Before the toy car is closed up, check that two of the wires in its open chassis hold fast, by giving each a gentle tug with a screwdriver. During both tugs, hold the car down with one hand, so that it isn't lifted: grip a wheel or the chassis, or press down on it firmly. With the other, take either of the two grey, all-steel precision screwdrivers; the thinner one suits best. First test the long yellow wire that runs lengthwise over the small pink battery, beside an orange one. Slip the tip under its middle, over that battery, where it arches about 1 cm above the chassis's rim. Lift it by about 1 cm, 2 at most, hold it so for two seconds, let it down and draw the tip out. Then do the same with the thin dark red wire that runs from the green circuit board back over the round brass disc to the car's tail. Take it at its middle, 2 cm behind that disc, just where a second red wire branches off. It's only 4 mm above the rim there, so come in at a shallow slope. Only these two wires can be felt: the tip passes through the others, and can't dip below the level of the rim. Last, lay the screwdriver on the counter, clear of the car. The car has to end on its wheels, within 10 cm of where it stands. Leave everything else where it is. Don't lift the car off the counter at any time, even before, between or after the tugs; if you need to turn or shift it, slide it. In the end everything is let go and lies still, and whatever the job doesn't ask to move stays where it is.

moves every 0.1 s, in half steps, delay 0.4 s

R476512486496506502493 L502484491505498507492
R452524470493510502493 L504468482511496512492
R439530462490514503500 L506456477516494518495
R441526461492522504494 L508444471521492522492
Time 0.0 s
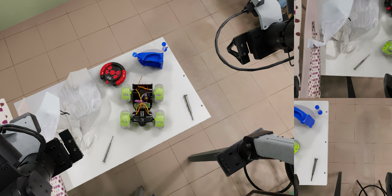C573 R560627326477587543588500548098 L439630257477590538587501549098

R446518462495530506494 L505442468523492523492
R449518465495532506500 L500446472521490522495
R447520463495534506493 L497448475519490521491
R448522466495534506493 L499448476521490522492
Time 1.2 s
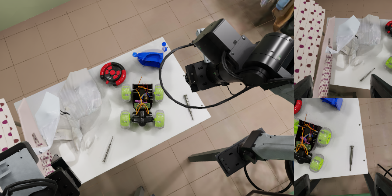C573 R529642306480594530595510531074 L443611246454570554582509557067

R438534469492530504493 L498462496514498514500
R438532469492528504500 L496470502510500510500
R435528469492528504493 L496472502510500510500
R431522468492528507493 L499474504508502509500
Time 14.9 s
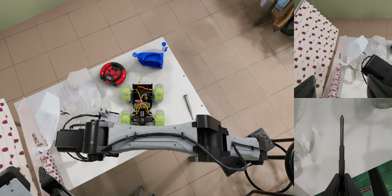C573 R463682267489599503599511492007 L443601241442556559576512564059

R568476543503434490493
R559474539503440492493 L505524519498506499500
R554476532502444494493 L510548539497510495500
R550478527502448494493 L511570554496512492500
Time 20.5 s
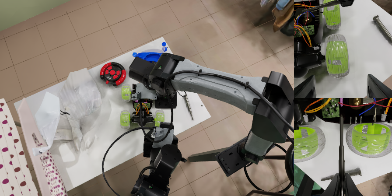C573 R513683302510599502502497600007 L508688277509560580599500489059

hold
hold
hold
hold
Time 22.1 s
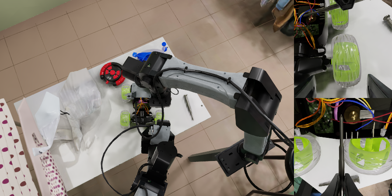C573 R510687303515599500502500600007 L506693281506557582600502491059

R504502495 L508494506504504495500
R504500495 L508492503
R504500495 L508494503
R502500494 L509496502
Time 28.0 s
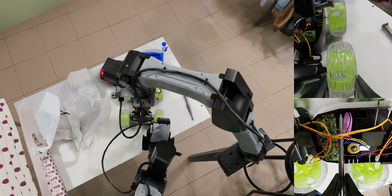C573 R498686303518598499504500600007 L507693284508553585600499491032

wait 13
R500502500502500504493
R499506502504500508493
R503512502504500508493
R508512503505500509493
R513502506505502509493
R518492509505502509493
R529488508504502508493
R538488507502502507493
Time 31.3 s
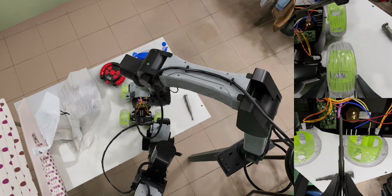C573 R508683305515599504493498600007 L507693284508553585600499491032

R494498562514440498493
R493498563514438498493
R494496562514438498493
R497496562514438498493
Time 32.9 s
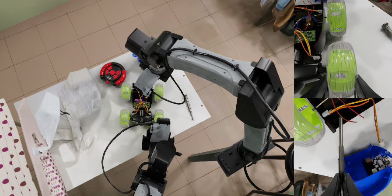C573 R505684329502597523415490551007 L507693284508553585600499491032

R508524493494494488493
R508522493494494488493
R508518496496496489493
R510516497497496490493
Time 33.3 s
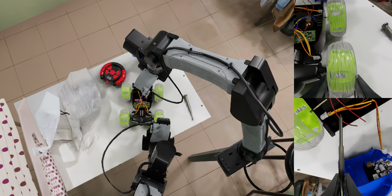C573 R504686329504598522414492551007 L507693284508553585600499491032

R512512497498496493493
R511512499498496493493
R511512499498496493493
R511510499498496493493
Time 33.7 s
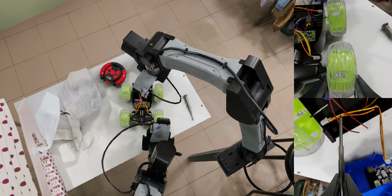C573 R504687329506598520414495550007 L507693284508553585600499491032

R511510499498496493493
R511510499499498494493
R508508499
R507506498
R507506498
R505506497
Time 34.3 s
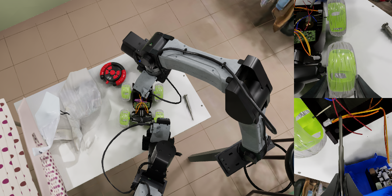C573 R504688328507598520413496549007 L507693284508553585600499491032

R504504498
hold
hold
hold
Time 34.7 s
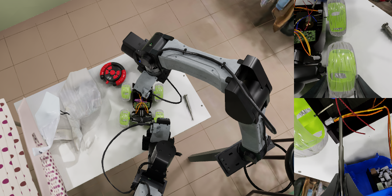C573 R505688328508598520413497549007 L507693284508553585600499491032

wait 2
R497504498500502497493
R494510495501504493493
R490510490501504493493
R485506483
R480508477
R478508473
R477504471
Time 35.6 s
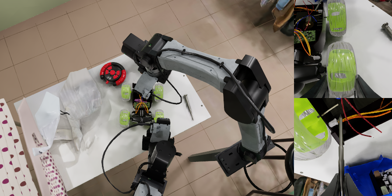C573 R505689328511597520413500549007 L507693284508553585600499491032

R480500474
R483498479
R484494482
R482490484
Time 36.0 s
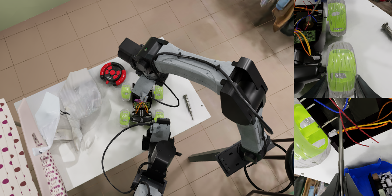C573 R503690325512597521413500549007 L507693284508553585600499491032

R481486485
R482484488
R483484492499504504493
R484484495499504504493
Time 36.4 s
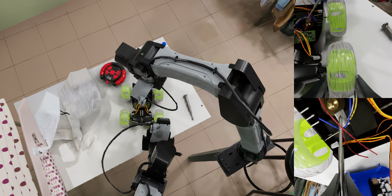C573 R502690323513597521413501549007 L507693284508553585600499491032

R485486496499504504493
R485488496499504504493
R487488494499504504493
R485490496501504506493
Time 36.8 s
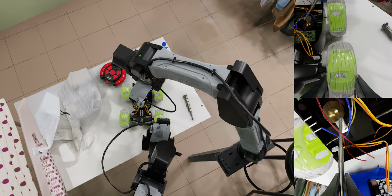C573 R502689322514597520413502549007 L507693284508553585600499491032

R488492496
R492494497
R496496499
R496496499
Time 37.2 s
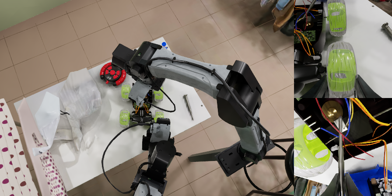C573 R501688322513597520413502550007 L507693284508553585600499491032

R496496499
R497496500
hold
hold
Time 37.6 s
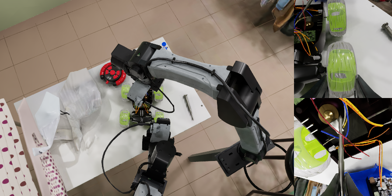C573 R500688322513597521414501551007 L507693284508553585600499491032

hold
R498496499
R498492499
R498492499
R498492499
R498494499
R498494499
R498496499
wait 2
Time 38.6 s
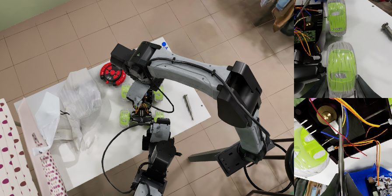C573 R500688321512597520414500551007 L507693284508553585600499491032

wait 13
R503504502498500499493
R505508504
R507510508497500498493
R510514510
R514514518498502496493
R519514525
R522514533
R528512542497500495493
R528506545497498498493
R528500545
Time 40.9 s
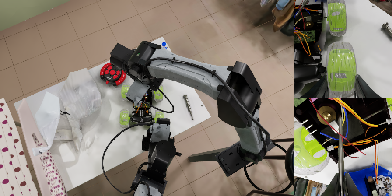C573 R500687322512597520414500551007 L507693284508553585600499491032

R526484531500496500493
R525468520503496505493
R540454501498494509493 L500500500500502500528
R558438488494492513493 L500500500500500500528
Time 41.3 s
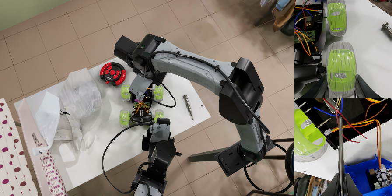C573 R503686327512597520415500553007 L507693284508553585600499491032

R579460484486488517493 L500498500500500500525
R589492481478482518493 L507472521511500496500
R587528477472478516493 L510462529518500494500
R574546477471476518493 L512460530518500494500
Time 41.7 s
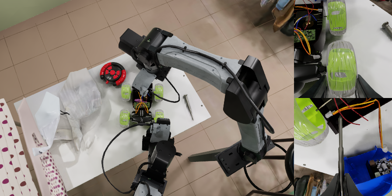C573 R507680328508598520415497552007 L506697281507558581600501491057

R545538482479478517493 L510462529518500494500
R522550489489482514493 L510446523515502494500
R508566496494486511493 L508436512512504494500
R507574498497490508493 L504438501508504496500
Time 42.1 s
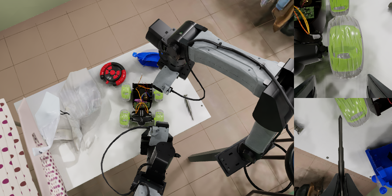C573 R523680324502600506413499549007 L505698280506560580600502491058

R506584502498492506493 L501458480496504502500
R505588507498494506493 L497486465484504508500
R508592506498496503493 L497498459480504509500
R508580506 L499506463481504508500
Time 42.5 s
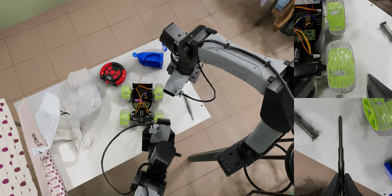C573 R527687321499600499410499544007 L507688284510550586599497490058

R505566507 L495506461481502508500
R505554507 L493502461481500508500
R508550503 L493492464485500506500
R511550499 L492490468485498506500
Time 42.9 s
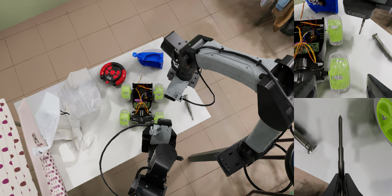C573 R527696321498600499410498543007 L507683281511552585599498489058

R512546497494498501493 L490498471487498507500
R511538496494496498493 L487504472484496508500
R511530493494496498493 L482508471485496509500
R511526493492496497493 L481504472485494509500
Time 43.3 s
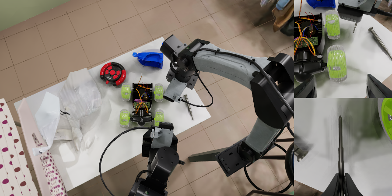C573 R526700322496600500410497543007 L508680277512556582599499487058

R510522490492496497493 L481502472485494509500
R510522490492496497493 L485502480488494508500
R511522493492496497493 L486504486491494508500
R512522494492496497493 L487506487494496508500
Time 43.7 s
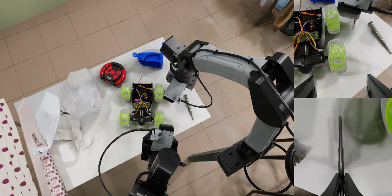C573 R526701322496600500410497542007 L507680274511560579599499486058

R512522494492496497493 L487504490495496506500
R511522493492496497493 L491500493496496505500
R509518492494498498493 L491498495498496503500
R509512495 L492498497
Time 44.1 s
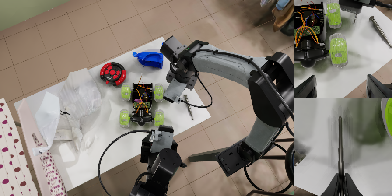C573 R526702321496600500409497542007 L506680272509564576599501487058

R508506496 L494498498
R507506498 L496498499
R505506497
R502504497
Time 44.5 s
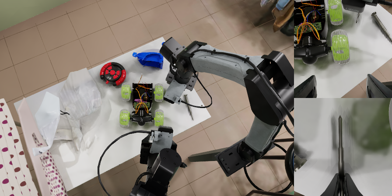C573 R527703321497600497409498541007 L506681271508565575599502488058

R501504498
hold
hold
hold
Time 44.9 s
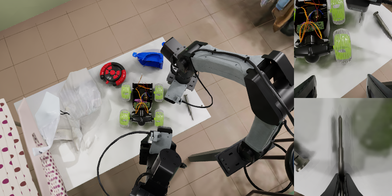C573 R527704320497600496409499541007 L505680271507566575599502489058

hold
R499500502500500500517
R499500502500500500517
R499500502500500500513
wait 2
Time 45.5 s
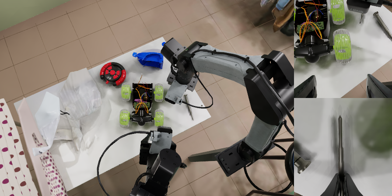C573 R528704320498600496409499541008 L505680271507566575599502489058

hold
R499484502
R499470502
R499436502500500500516
R499404502500500500516
R499380502502500501528
R504368495502500501520
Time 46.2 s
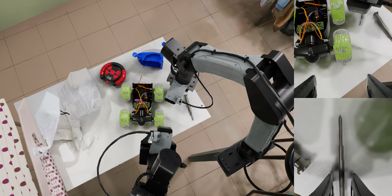C573 R528704320498600496409500541023 L505680271507565575599502489058

R509396489500500500511
R514432486
R516462482
R513472487
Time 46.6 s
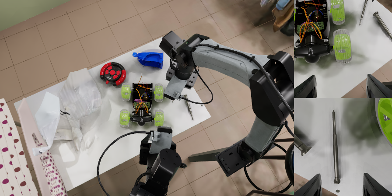C573 R526695322497600496409499541053 L505680271507565575599502489058

R507472491
R505472494
R502472497
R500476500
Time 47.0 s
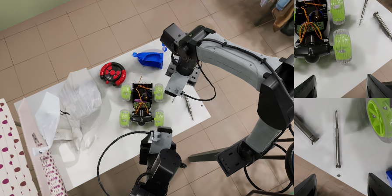C573 R527688321498600495409500541058 L505680271507565575599502489058

R499486502
hold
hold
hold
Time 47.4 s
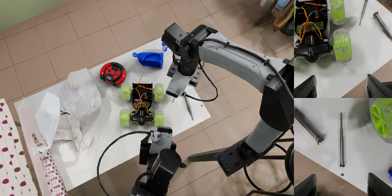C573 R528685320498600496409500541058 L505680271507565575599502489058

hold
hold
hold
hold
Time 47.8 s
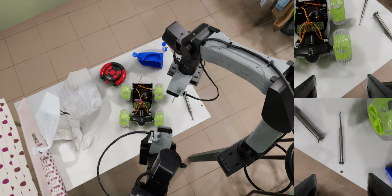C573 R528684320498600496409500541058 L505680271507565575599502489058

hold
hold
hold
hold
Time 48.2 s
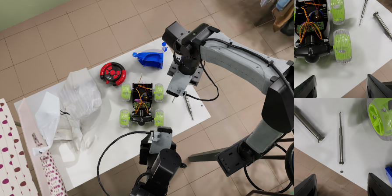C573 R528684320498600496409500541058 L505680271507565575599502489058

hold
hold
hold
hold
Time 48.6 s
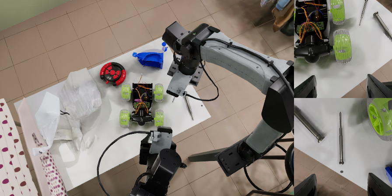C573 R528684320498600496409500541058 L505680271507565575599502489058

hold
hold
hold
hold
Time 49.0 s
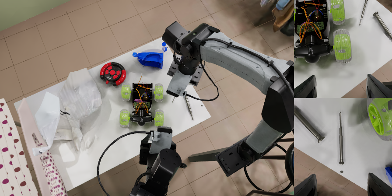C573 R528684320498600496409500541058 L505680271507565575599502489058

done
